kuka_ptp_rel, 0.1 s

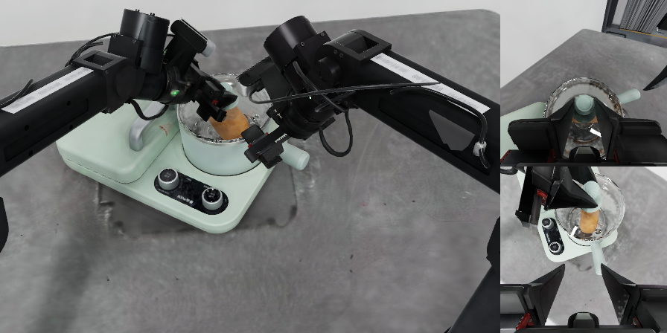R joints 29 91 84 -55 -5 -6, 341 -104 174, 33 25 -91, 59 -81 0, 63. L joints -30 116 98 -23 24 19, 457 -37 176, 40 -70 -60, -86 -51 3, 30. Camera -152 -9 763, 61 -7 -79, -11 -99 0

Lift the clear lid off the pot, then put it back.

R: GRIP(63.5)
L: PTP_REL {A1 0.10, A2 -0.20, A3 -0.16, A4 -0.34, A5 0.50, A6 -0.31}
L: GRIP(0.0)
